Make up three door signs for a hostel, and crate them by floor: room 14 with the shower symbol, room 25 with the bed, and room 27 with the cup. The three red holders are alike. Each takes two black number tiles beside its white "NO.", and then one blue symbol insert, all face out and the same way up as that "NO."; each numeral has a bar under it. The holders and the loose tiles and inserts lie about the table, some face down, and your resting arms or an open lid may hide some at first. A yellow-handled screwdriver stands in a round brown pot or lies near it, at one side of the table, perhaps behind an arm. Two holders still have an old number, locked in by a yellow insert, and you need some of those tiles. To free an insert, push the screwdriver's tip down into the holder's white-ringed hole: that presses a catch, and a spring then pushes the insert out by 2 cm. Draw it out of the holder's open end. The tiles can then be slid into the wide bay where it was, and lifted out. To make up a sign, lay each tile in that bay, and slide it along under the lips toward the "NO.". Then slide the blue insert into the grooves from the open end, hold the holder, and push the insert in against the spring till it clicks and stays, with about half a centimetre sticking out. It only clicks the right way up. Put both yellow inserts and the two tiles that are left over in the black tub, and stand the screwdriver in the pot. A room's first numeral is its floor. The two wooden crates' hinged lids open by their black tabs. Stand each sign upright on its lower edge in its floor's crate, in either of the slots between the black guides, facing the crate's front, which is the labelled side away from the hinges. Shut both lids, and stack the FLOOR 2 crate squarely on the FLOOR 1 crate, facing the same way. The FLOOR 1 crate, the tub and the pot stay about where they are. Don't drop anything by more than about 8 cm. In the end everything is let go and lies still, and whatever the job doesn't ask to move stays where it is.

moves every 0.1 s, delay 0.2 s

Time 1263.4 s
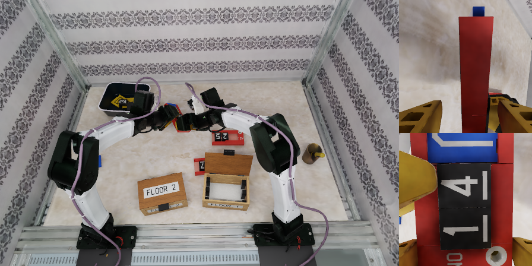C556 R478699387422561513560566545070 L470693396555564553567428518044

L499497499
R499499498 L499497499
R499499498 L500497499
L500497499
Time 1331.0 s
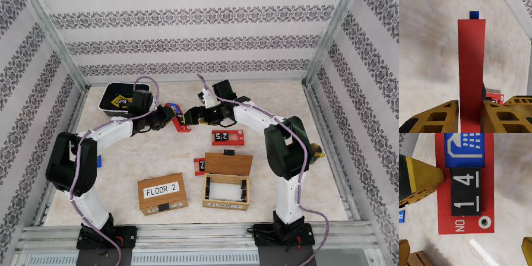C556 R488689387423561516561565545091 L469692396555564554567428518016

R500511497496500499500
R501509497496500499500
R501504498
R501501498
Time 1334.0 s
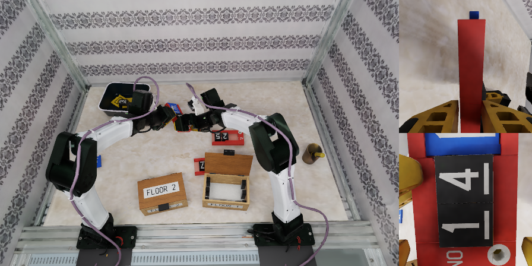C556 R477700387421560511558568544091 L469692396555564554567428518016

hold
hold
hold
hold
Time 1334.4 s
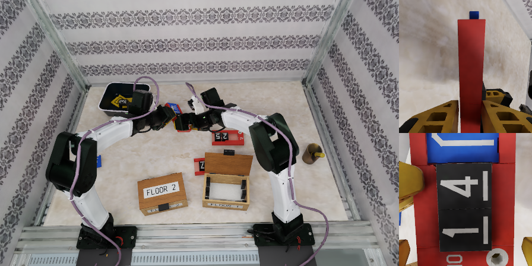C556 R477700387421561512559568544091 L469692396555564554567428518016

R500500499500500500469
R500500499500500500469
R500500499500500500484
R500500499500500500490
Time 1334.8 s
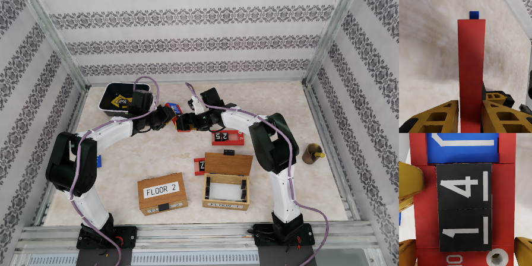C556 R477700387421561512559567544073 L469692396555564554567428518016

R500500499500500500490
R500500499500500500490
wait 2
L500500500500500500522
L500500500500500500522
L500501499499500500515
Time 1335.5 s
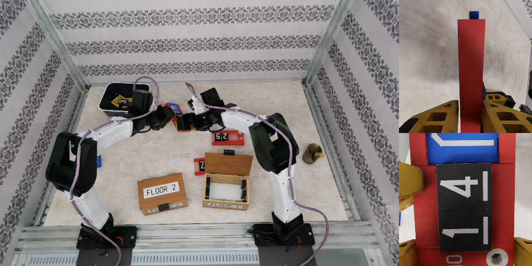C556 R477700387422561513559567544070 L469692396555563555567428517022

L499503498
L499504497
L499504497
L493501491497500501500
L486499485495500502500
R509495500 L480490478496500502500
R515491500 L476482475497500502500
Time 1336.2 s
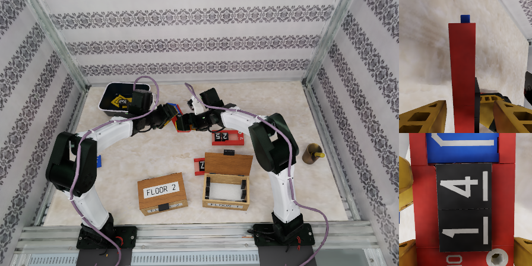C556 R477700387422561513560567544070 L469691396555563555566427517036

R519487500 L475482474
R516485499 L482495477497501503500
R505486499501500501490 L486504481497500503508
R495487497 L488509485497500503508
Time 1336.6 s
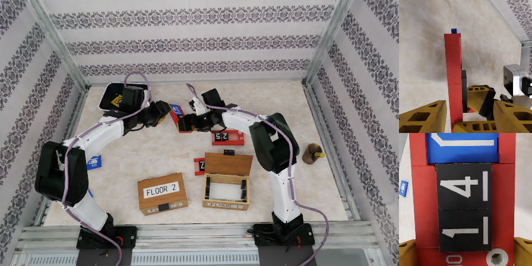C556 R480702388423563513561567542070 L463680392556560557565426515036

R490488497503499501490 L487506488499499503500
R489488498503499501490 L488502491
R491488500503500501490 L493506493
R495488503503501501490 L497511494
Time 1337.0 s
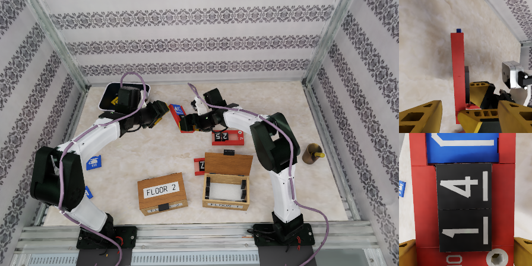C556 R480702387423563512561566543070 L462679391555560558565426515044

R498488505503502501490 L499515495498500502500
R499488506503502502490 L501516496498501502500
R498488505503501502490 L502518498498500502500
R498488505503501502490 L501518499498500502500
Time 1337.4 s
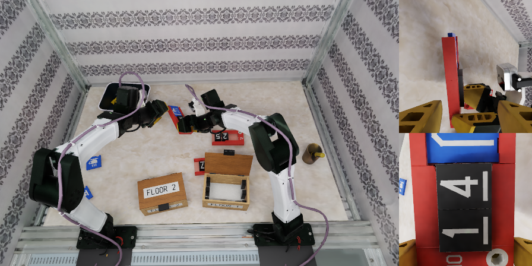C556 R479702386423563512561566543070 L461679391555560558565426515044

R498488505504501502490 L501519498497500503500
R499488505504501502490 L500519497497500503500
R499489504503500501490 L500519497497500503500
R499490502 L500518497497500503500
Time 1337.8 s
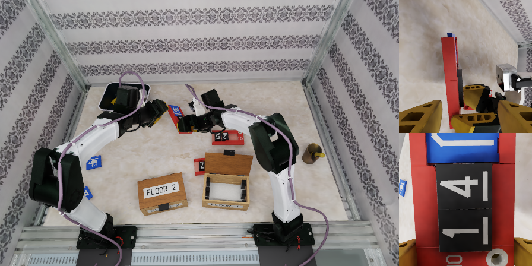C556 R479702387423563513561566543070 L462679391555560558565426514044

R499491502 L500518497497500503500
R499491502 L500517497497500503500
R499491502 L499513498
R499492501 L498506500
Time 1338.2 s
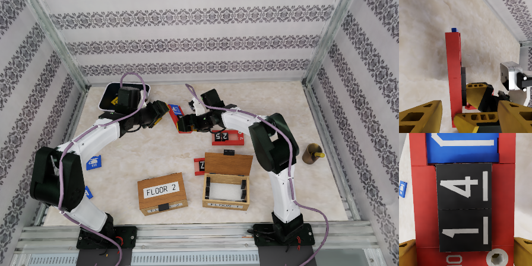C556 R478702387423563513561566543070 L462681391555561557566426515044

R500495500 L498502500
hold
R501503498
R501504498
